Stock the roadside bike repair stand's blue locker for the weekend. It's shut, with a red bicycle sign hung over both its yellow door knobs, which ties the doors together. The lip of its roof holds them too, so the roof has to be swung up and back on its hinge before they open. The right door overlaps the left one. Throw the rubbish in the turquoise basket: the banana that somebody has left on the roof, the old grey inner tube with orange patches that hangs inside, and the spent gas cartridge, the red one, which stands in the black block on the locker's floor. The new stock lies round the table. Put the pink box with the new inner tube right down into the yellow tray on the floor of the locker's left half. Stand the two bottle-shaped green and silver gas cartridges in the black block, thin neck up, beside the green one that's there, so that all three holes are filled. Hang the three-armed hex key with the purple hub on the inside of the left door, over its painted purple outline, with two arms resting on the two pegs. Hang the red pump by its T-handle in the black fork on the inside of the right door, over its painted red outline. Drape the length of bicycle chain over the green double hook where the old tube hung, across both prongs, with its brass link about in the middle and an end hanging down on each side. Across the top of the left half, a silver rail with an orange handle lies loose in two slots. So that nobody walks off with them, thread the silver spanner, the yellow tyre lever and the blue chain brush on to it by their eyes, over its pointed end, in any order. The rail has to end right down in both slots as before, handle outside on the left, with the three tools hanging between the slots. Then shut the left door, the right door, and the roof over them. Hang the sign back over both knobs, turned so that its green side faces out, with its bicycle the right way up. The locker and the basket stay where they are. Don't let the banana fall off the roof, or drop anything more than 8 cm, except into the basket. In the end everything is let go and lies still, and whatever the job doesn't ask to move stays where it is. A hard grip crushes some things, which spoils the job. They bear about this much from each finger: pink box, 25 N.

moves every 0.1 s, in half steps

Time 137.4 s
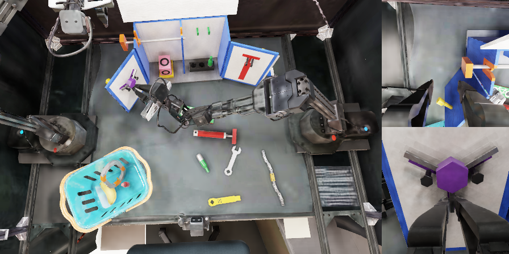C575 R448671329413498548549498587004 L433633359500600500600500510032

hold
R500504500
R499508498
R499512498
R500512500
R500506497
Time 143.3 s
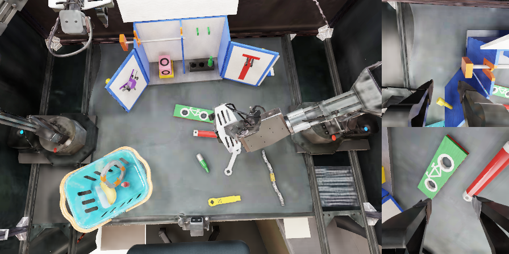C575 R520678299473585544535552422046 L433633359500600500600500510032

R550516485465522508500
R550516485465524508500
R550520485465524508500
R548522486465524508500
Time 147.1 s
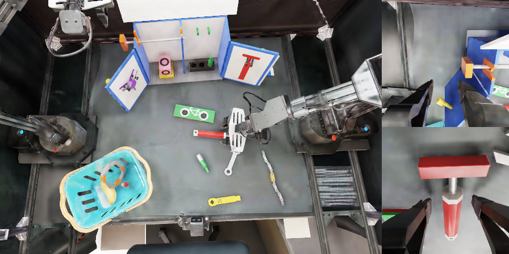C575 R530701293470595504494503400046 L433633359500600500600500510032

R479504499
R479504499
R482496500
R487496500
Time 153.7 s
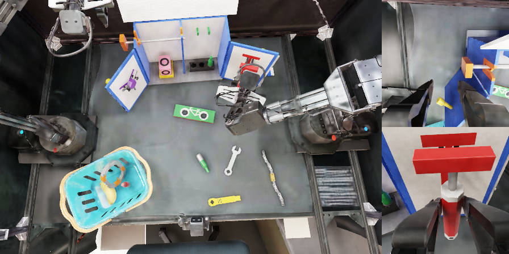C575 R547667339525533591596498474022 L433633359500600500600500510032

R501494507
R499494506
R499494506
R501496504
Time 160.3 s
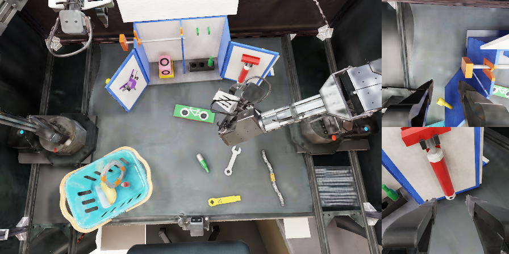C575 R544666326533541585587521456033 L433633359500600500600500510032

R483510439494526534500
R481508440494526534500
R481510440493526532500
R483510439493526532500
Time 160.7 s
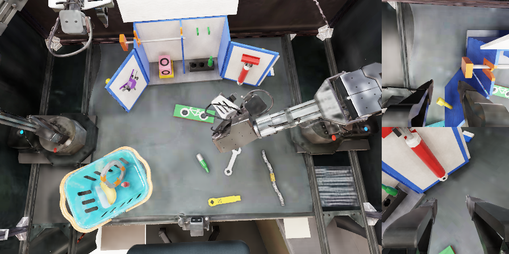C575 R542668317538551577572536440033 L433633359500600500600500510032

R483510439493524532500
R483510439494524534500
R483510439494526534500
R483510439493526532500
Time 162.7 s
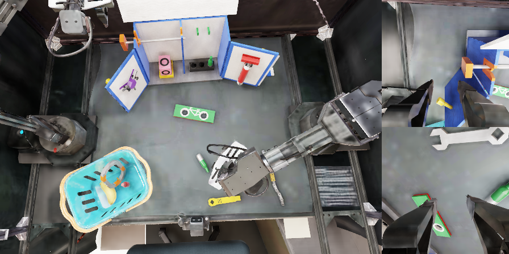C575 R529680272513590542453543423033 L433633359500600500600500510033

R484510438491522533500
R483512436493522535500
R483514436493522535500
R483514439494520534500
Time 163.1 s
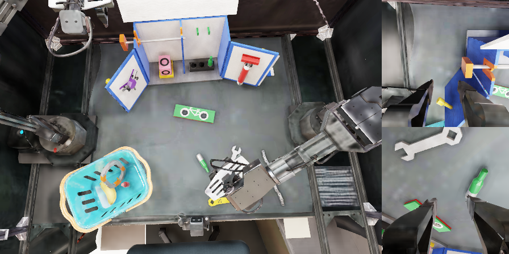C575 R526683262499592538430527433033 L433633359500600500600500510033

R490508456494512521500
R491508461494510518500
R488508463494512521500
R488506461494512521500
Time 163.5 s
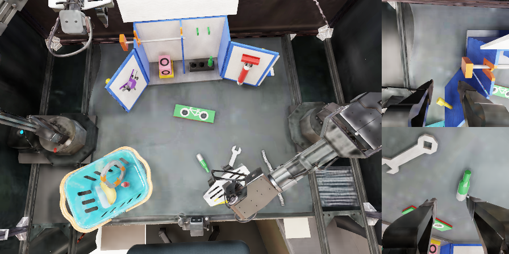C575 R524685257491592537421516441033 L433633359500600500600500510033

R490502466496506514500
R491504471497506513500
R488502473496506514500
R488502473494506515500
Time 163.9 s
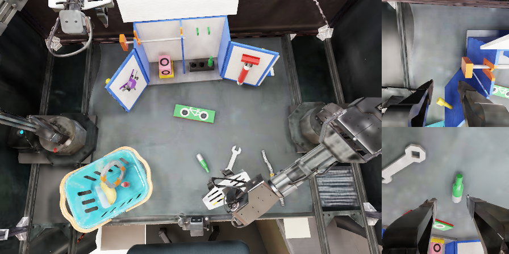C575 R523687254487592538417511446033 L433633359500600500600500510033

R488502473493504514500
R489504475495504512500
R492504475496504511500
R495500478496502508500
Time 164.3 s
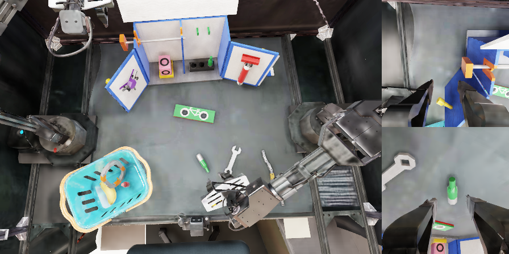C575 R521689252483591538414505450033 L433633359500600500600500510033

R496496480497498505500
R497494484
R497494484
R497492484
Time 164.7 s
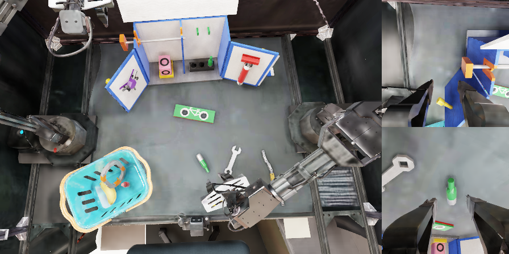C575 R521689252482591538414504450033 L433633359500600500600500510033

R499494483
R498494488
R498494491
R500496497
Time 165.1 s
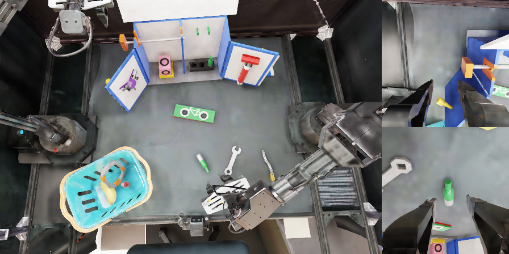C575 R521689250481591537414503449033 L433633359500600500600500510033

R499496496
R500496497
R499496498
hold
R498496501
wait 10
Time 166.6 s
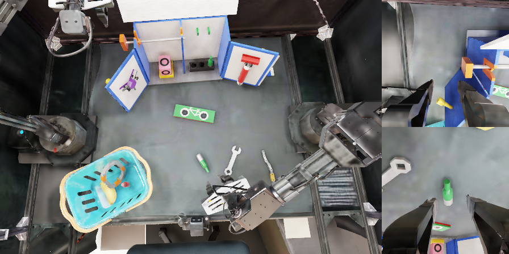C575 R521688250481591536414502449033 L433633359500600500600500510033

R493520519
R485536536500496500500
R484546547
R491538542
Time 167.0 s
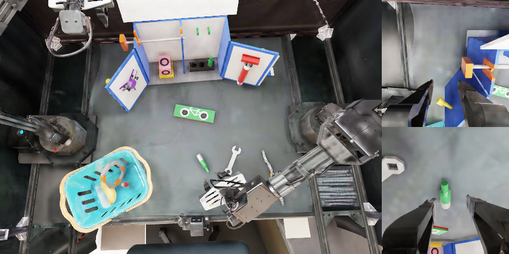C575 R518692253478591534415500447033 L433633359500600500600500510033

R496538532505498496500
R498540525503498495500
R502546524505498493500
R502544527505500493500
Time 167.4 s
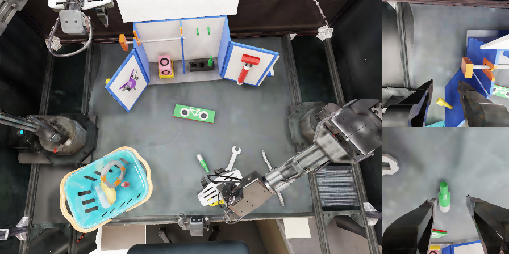C575 R517695255478591534416499446033 L433633359500600500600500510033

R502540527503500495500
R504538523503500495500
R504538520505500493500
R505538522506500495500
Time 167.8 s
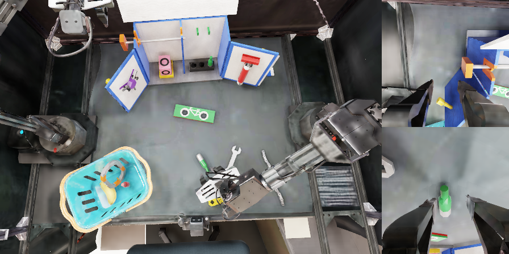C575 R516698257478591534416499446033 L433633359500600500600500510033

R504536520506500495500
R507532520505500493500
R507526518503502495500
R510522515503502495500
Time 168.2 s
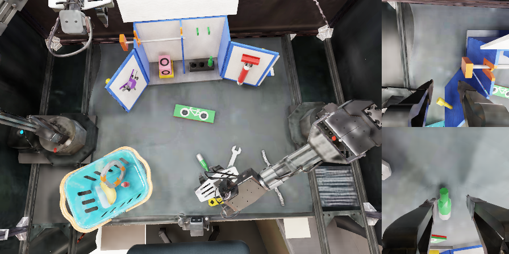C575 R515699258477591534416499446033 L433633359500600500600500510033

R510522515503502495500
R512522514505502493500
R512522514505502493500
R507518512
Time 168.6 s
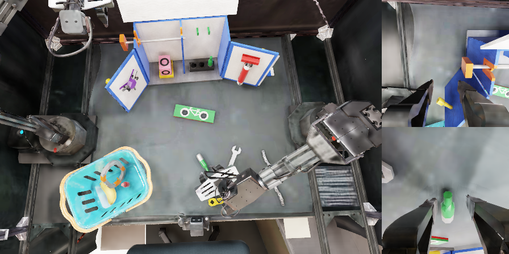C575 R516701259479591535416501446033 L433633359500600500600500510033

R505512509
R503504503
hold
R502502499500500500467
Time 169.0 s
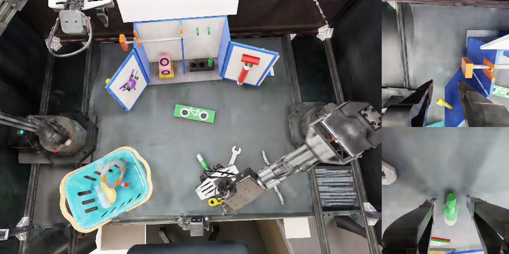C575 R516702260480591536416503446026 L433633359500600500600500510033

R500500500500500500467
R501502502500500500481
R500498500498500501491
R500500500500500500491
R500500500500500500491
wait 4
R499476498
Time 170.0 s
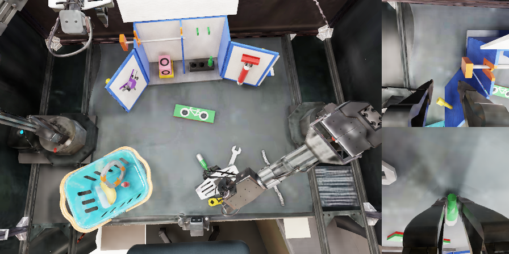C575 R516702260480591536416503446009 L433633359500600500600500510033

R499452498
R496432498
R489418493497498505491
R488418502499488496491
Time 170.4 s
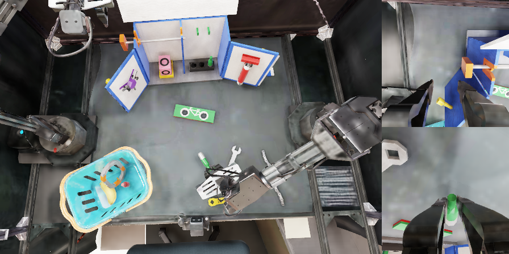C575 R518695260482591537417506445009 L433633359500600500600500510033

R488420510500478484491
R488428526501476476491
R488434539501476473491
R489442546501474473491
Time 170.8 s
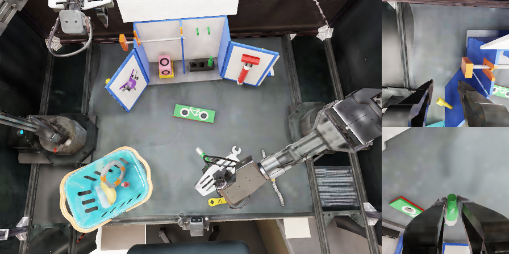C575 R517686266493593537429521433009 L433633359500600500600500510033

R490446547501474476491
R491452549502474475491
R490454550502474475491
R490458553501472473491
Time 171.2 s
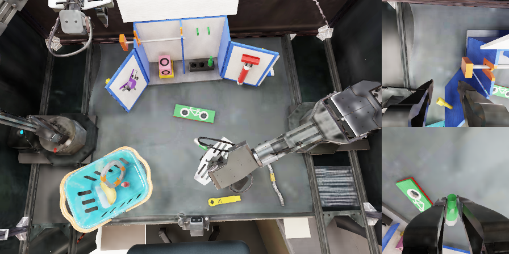C575 R517680276504592539448535422009 L433633359500600500600500510033

R491462555503472472491
R492466556503474472491
R492472556504472473491
R492474559505472472491
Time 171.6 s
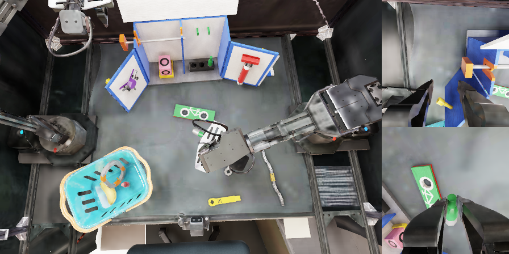C575 R517676284513590541467543416009 L433633359500600500600500510033

R493476560507472471491
R493478560506474469491
R492478562506472469491
R492478562504472471491
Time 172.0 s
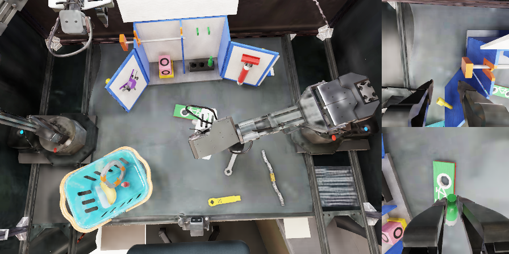C575 R516673296523585547495549413009 L433633359500600500600500510033

R493480563507472471491
R493480563507472471491
R493480563507472471491
R493480563507472471491
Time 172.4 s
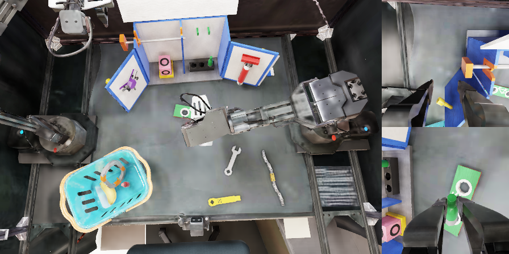C575 R516671306529580553517550415009 L433633359500600500600500510033

R491480565507472471491
R491482565507472471491
R491484565507472471491
R493484566508472472491
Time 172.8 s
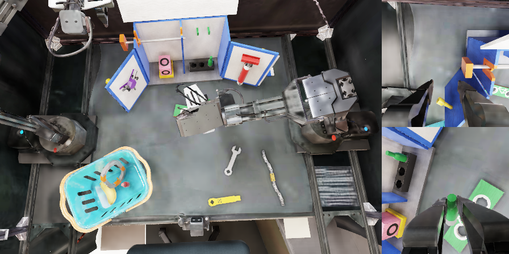C575 R515670318534571562545545423009 L433633359500600500600500510033

R493484566510472471491
R493484566508470470491
R494486568508472470491
R494486568507472471491
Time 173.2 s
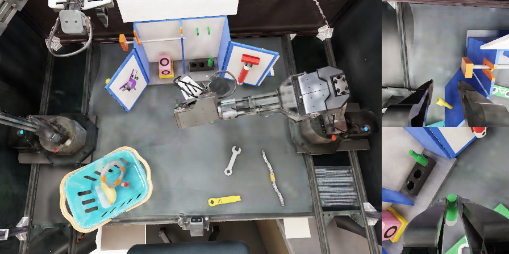C575 R514668329535563570566537434009 L433633359500600500600500510033

R494488568507472471491
R495492566508470470491
R495494566510470468491
R495496566510470468491
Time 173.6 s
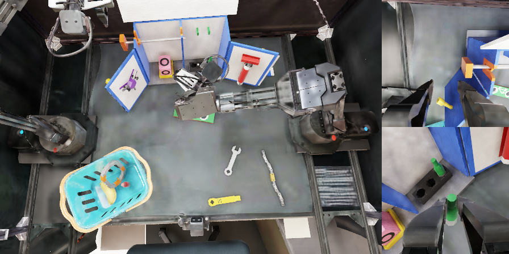C575 R513668340532554578583524449009 L433633359500600500600500510033

R494498568510470468491
R495498566507470468491
R494500565507470468491
R496504564508472470491
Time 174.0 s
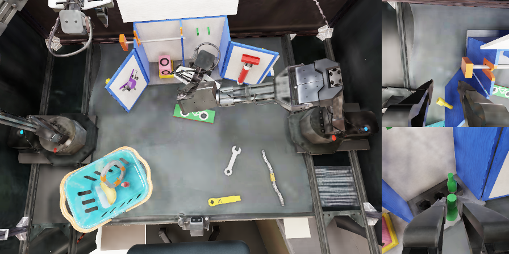C575 R513669351527546584594508466009 L433633359500600500600500510033

R495506556509474474491
R493504542506478479491
R494504534505488488491
R493506529505494496491
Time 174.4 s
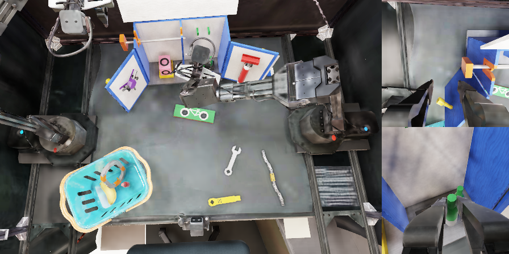C575 R512671358523542588597498476009 L433633359500600500600500510033

R495504525
R496502524
R497502521
R498502520
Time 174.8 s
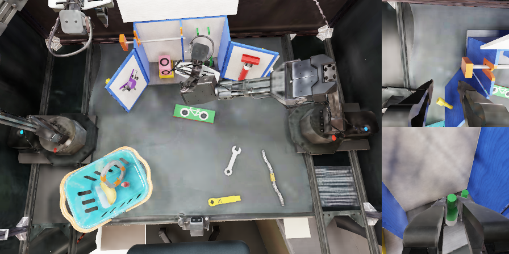C575 R512673361522542588597498476009 L433633359500600500600500510033

R495500519
R497498518
R496496511
R495492507
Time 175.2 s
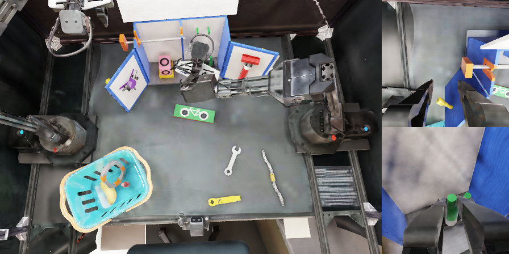C575 R512674363523542588597498476009 L433633359500600500600500510033

R494492505
R494490505
R495490504
R497490503
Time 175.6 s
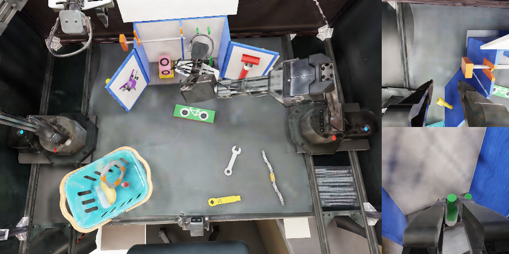C575 R512674363522541588597498476009 L433633359500600500600500510033

R497494503
R498496501
R498494501
R498496501
hold
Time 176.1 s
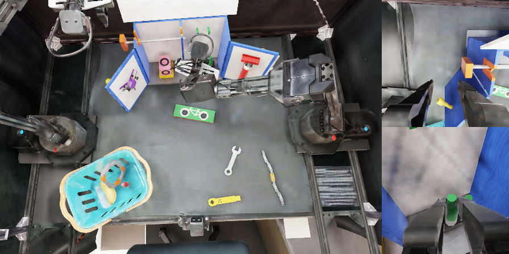C575 R511674363522541589597498477009 L433633359500600500600500510033

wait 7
R499502506
R496504508
R496510511
R497514513
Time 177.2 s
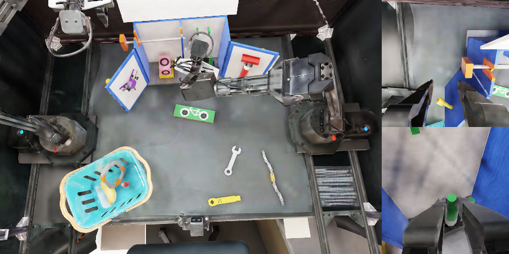C575 R511673365522541589597499476009 L433633359500600500600500510033

R499512508
R498510504
R500506500
R499506498
R499504498
R497506497
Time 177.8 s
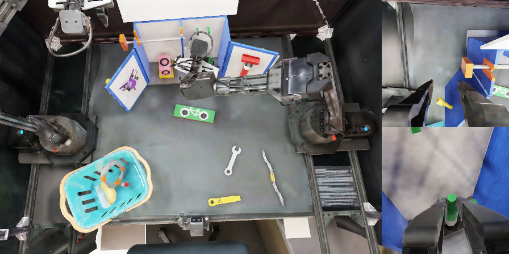C575 R511674366522541589597499476009 L433633359500600500600500510033

hold
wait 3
R500506500
R500510500
R500514500
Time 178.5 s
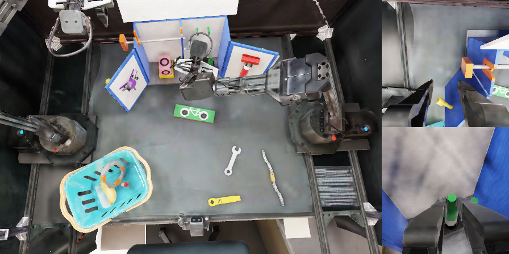C575 R511676366522541589597498477009 L433633359500600500600500510033

R503514500
R503518500
R503516500
R506516501
